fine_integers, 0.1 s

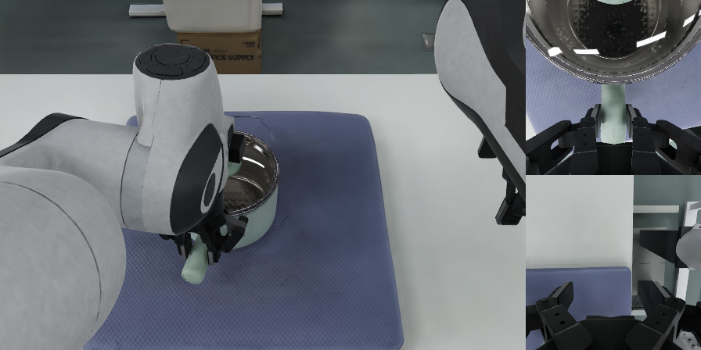R 333 -258 313, -1 0 -100, -100 1 1, 85. L 363 79 128, 0 0 -100, -23 -97 0, 28. Camera -89 -12 839, 63 1 -77, 1 -100 0
33277,-25819,31268,22095,-22207,-154,8493,36274,7882,12793,-31194,3564,13,2756

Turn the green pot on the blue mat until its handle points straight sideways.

33278,-25819,31270,22095,-22207,-154,8493,36617,9204,12802,-30941,5276,9,0
